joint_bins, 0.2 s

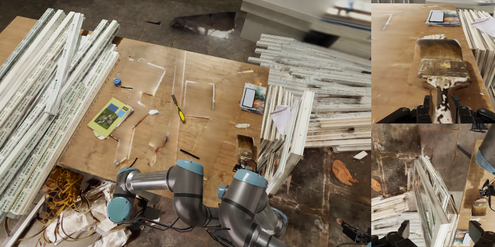R joints -16 -125 103 -59 -63 -108, 197 -595 522, 48 1 -88, -1 100 0, 88. L joints 11 -40 95 -156 -41 104, 462 -249 68, 77 3 -64, 4 -100 -1, 35. Camera 60 33 1358, 41 11 -90, 27 -96 0

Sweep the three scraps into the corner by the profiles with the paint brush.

128 128 128 128 128 128 255 131 120 125 136 127 132 0
